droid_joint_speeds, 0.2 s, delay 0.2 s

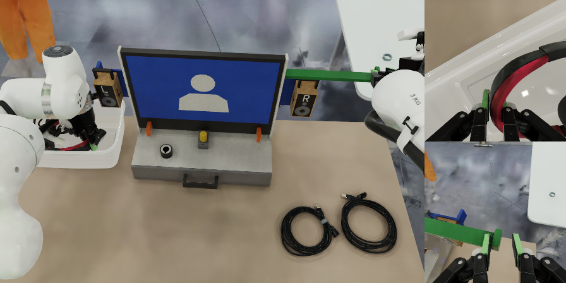R joints 30 -1 -33 -116 43 163 -49, 715 -449 339, 80 17 -58, 21 -98 0, 30. L joints -23 35 23 -84 -13 110 -151, 677 335 51, -12 1 -99, 42 91 -4, 13. Camera 24 -54 1009, 58 2 -82, 3 -100 0

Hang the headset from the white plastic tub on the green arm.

[0.00, 0.00, 0.00, 0.00, 0.00, 0.00, 0.00, 0.65, -0.18, 0.03, 0.24, 0.01, -0.14, -0.05, 0.07, 1.00]
